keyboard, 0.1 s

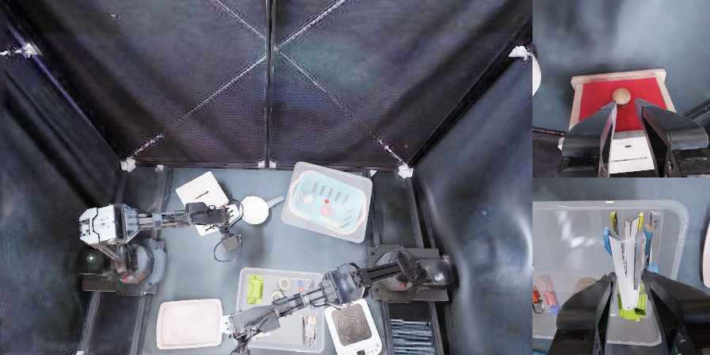R -36 1149 34, 11 99 -2, -99 11 8, 24. L -175 1157 388, -18 95 24, -85 -3 -53, 18. Camera 1250, 1 90 44, 100 -1 0

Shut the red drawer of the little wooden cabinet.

R> a1 x24 L> r6 k2 l1 z11
